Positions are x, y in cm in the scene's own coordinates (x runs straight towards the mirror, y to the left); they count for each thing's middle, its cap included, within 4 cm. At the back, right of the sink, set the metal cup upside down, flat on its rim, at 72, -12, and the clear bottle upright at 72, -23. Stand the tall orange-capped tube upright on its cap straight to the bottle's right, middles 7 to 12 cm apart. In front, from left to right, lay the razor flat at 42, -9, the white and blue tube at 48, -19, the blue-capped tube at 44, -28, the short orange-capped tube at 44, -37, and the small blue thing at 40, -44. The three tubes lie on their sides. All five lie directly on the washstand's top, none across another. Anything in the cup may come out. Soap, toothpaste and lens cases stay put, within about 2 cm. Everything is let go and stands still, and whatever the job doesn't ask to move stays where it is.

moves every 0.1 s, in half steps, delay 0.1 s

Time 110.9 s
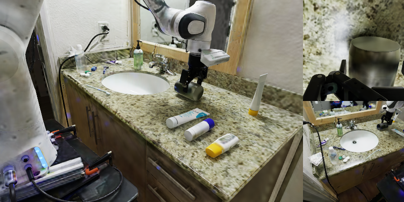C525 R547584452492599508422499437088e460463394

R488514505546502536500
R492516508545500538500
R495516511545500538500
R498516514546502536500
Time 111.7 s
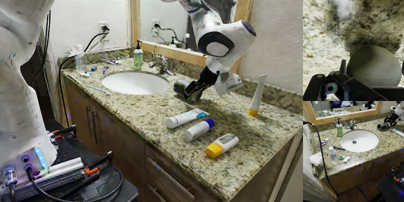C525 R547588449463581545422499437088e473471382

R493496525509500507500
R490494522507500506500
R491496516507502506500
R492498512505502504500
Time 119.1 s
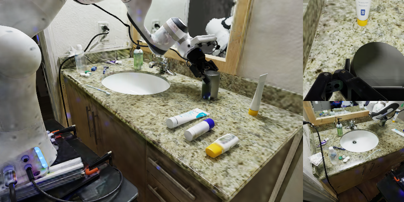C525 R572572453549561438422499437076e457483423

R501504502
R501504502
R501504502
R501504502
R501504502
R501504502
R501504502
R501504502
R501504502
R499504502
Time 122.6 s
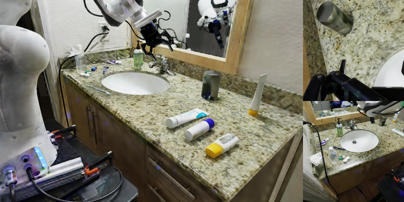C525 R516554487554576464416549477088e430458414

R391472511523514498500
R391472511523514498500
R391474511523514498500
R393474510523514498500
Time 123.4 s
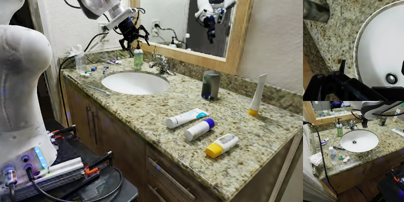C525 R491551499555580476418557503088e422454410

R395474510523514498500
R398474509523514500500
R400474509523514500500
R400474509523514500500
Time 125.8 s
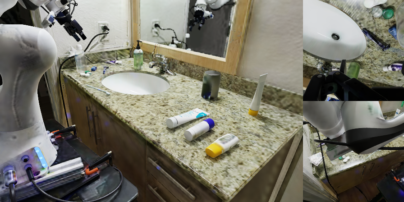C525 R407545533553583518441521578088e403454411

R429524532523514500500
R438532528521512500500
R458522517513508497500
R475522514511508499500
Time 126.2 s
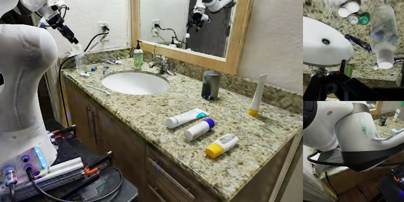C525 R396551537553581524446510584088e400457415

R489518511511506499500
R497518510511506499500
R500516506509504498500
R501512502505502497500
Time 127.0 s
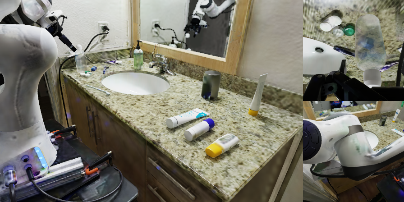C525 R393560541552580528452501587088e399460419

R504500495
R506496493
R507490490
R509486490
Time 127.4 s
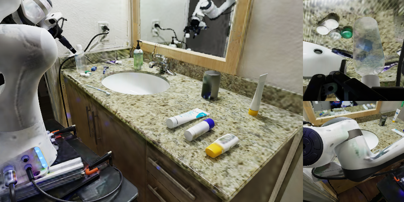C525 R392562542552580529452499588088e398461420

R508484488
R508484488
R508484488
R508484488
R508484488
R508484488
R508484488
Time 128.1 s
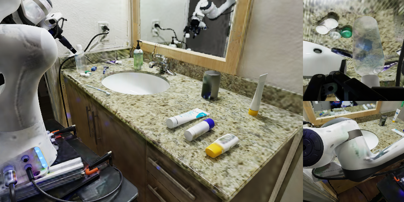C525 R393562542553579530452499588088e398461420

R506486485
R506490487
R506494487
R505496489
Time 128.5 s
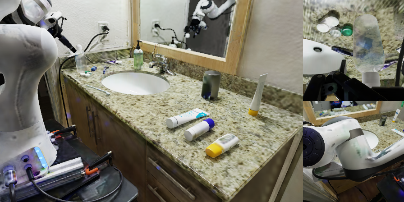C525 R393561542553579530452499588088e398460419

R505496491
R505496491
R505494491
R505494491
R505494491
R505496491
R505496491
R504496493
R504496493
R504496493
R504496493
R504496493
R504496493
R504496495
R501498496
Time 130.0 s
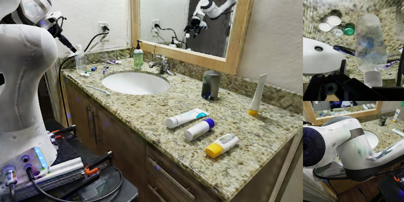C525 R393560541554579530451500587088e398460419

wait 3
R515522514
R529544529499502502500
R531548531
R529558537
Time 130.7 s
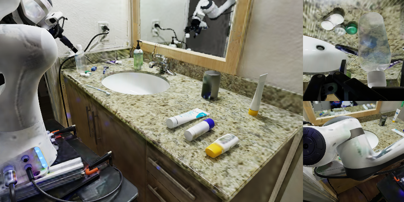C525 R396562541555579528452502588088e398460419

R525558542
R521552545
R519548545505498504500
R509536542505498504500
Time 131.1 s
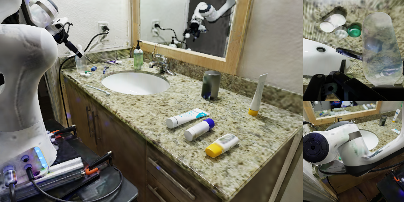C525 R401568542555579527453503588088e399463422

R502526536505498504500
R497516532505500504500
R495512532505500504500
R496512530505500504460
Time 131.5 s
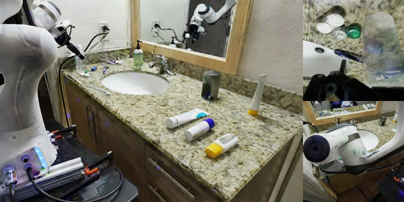C525 R402571543555579527452503588088e399464424

R496514530505500504460
R496514528505500504460
R496514528505500504460
R496514528505500504460
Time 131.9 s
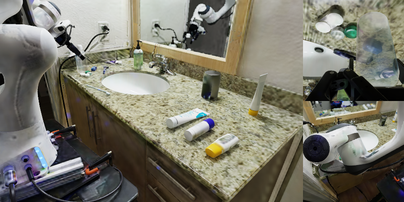C525 R402571544555579528452503588062e399464424

R497516526505500504460
R497488526505500504460
R497460524505500504460
R498438522
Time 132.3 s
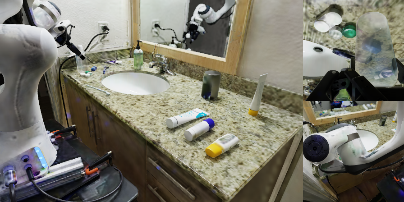C525 R402570545555578529452502588061e399464424

R497422518
R500436508
R498458499
R497480497
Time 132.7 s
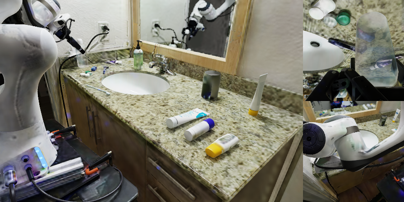C525 R402561548555577531451499587061e400463422

R497492495
R495496495495502503490
R495496495495502503490
R495496496
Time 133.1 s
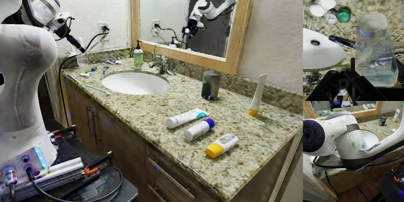C525 R403561547555577531451500587061e400462422

R494496498
R494496498
R494496498
R494496498
R494494498
R494494498
R494494500
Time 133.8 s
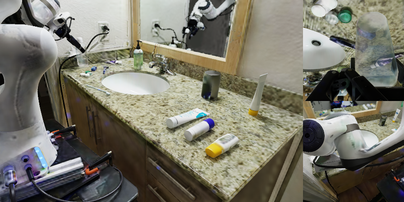C525 R403561547555578530451500587061e400462422

R496494501
R496496501
R496496501
R521490485499504504490
R546484469498506506490
R556482464498508506490
R568478451498508506490
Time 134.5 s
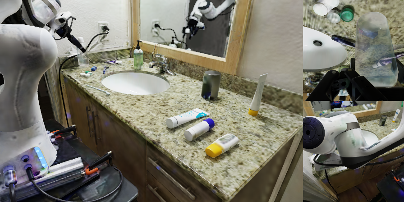C525 R407560546555578528454501589061e401461421

R572476443498508506490
R573476440500508506490
R576476436500508506490
R576476436502506509490
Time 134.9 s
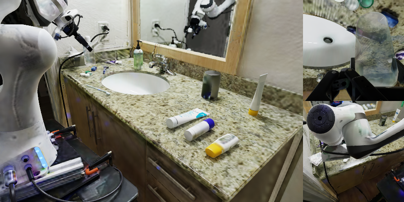C525 R419557539557579524459502591061e405457416

R574478436502506509490
R576476436502506509490
R576476436502506507490
R574476438502506507490
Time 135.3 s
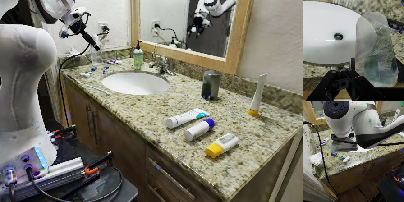C525 R431554531557580521463501593061e409452409

R573478440502506507490
R573478440502506507490
R571478441502506507490
R573478441502508507490
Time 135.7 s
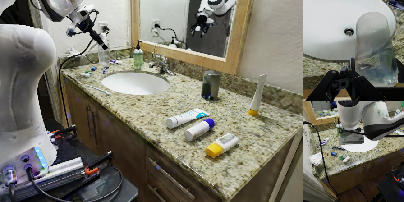C525 R444551524557580518468502595061e411449403

R573476441502508507490
R572476443504506507490
R571476445504506507490
R572478443504506507490
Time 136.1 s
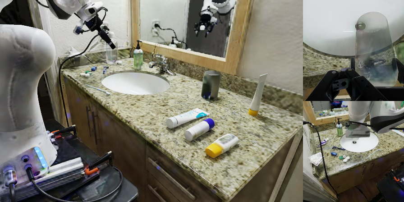C525 R455549517557580515472502596061e414447398

R571478445504506507490
R571478445504506507490
R573476448505508505490
R571476447505508505490
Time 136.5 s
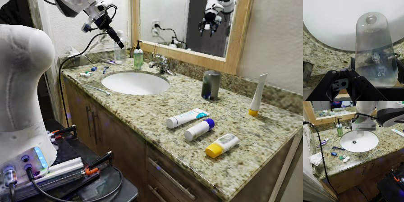C525 R469546508557581511478502598061e416445392

R570476449505506505490
R572476450505506505490
R572476450505506505490
R572476450505506505490
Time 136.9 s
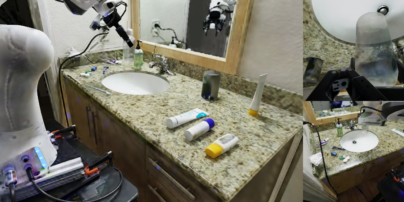C525 R481543500557582508483502599061e417444388

R572476452505506504490
R572478452505506504490
R573478454505506504490
R574478452505508504490
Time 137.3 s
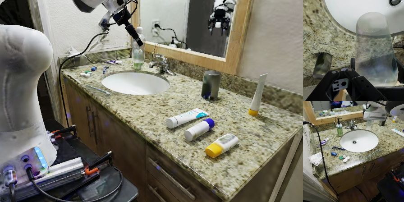C525 R493540492557582505488502599061e419443384

R573476454505508504490
R575476455505506504490
R576474457505506504490
R576474459506506502490
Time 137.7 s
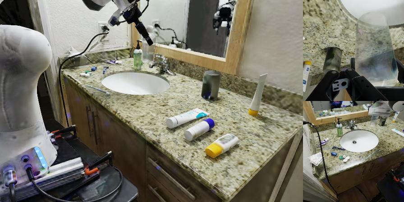C525 R505538484557582502493502600061e420443382

R580472460504506501490
R581470463504508501490
R583470465504508501490
R584470466506508500490
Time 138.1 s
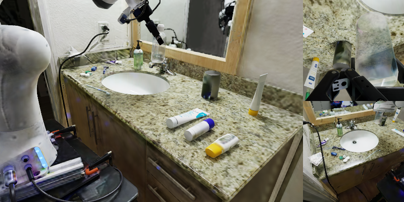C525 R515535477556583500497503600061e421443380

R586472466504508499490
R588472467504508499490
R590474467504508499490
R594474470504508499490
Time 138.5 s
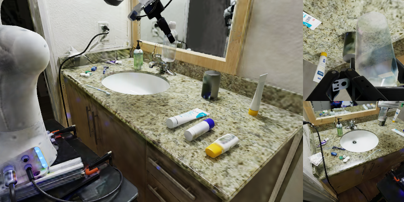C525 R528531468556583497503502600061e423443379

R593476472502506499490
R595476473503506497490
R597476471503508497490
R597478471503508497490
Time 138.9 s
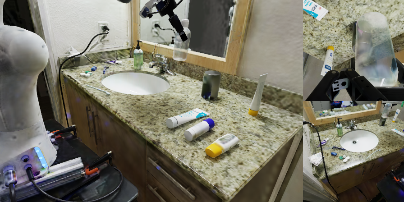C525 R540529460556583494508502600061e425444381

R599478472503508497490
R601478472503508497490
R601478472503508497490
R602480470501508496490
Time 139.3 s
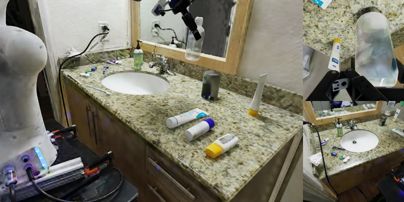C525 R552526453555583491513502599061e429445383

R604484469501508496490
R604486469502508494490
R604494469502508494490
R606502470502508494490
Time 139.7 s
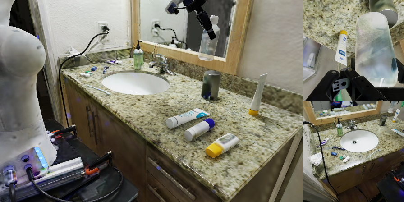C525 R564525446555583488518502598061e433447387

R604508469502508494490
R601522472502508494490
R599534474502508494490
R594544477500506494490
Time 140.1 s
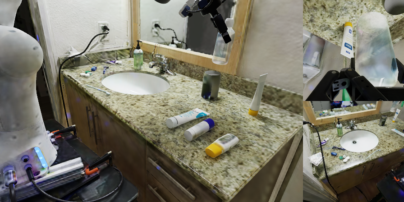C525 R575528439555582486523502597061e439450391

R581560485500506494490
R567572492500508494490
R557578497502508492490
R547584503502510492490
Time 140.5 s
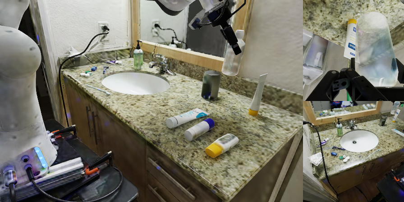C525 R583539434555582482526503596061e445455397

R540586505504510493490
R534588505504510493490
R531586507505512491490
R528580504505510491490
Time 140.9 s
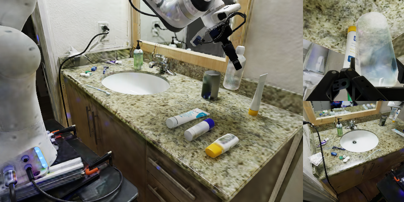C525 R586553434555581480531503595061e450460402

R526570505503510490490
R524558505502508492490
R519536505502506492490
R519526507502504492490
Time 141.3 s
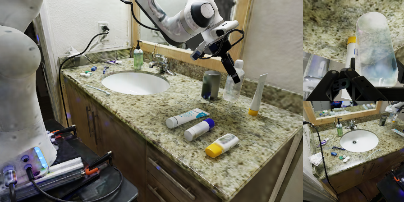C525 R587564433554581478534503594061e453464406

R518518509502504492490
R518516509502504492490
R518516511502502492490
R518514511502502492490
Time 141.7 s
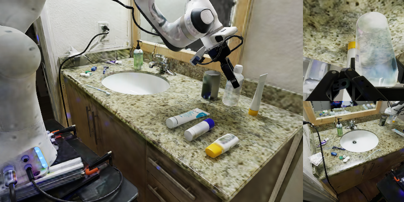C525 R587568433555581477535502593061e454466408

R518510511502502492490
R518510509502502492490
R518510509502502492490
R516508509502502492490
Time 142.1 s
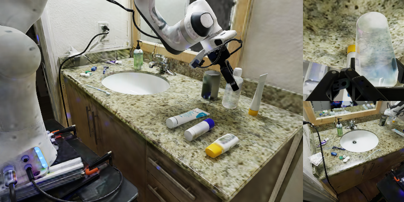C525 R587570433555581477536502593061e455467408

R516506509502502494490
R514506510
R514506510
R512506510
R512506510
R512506508
R512506508
R512506508
R512506508
R512506508
R512506510
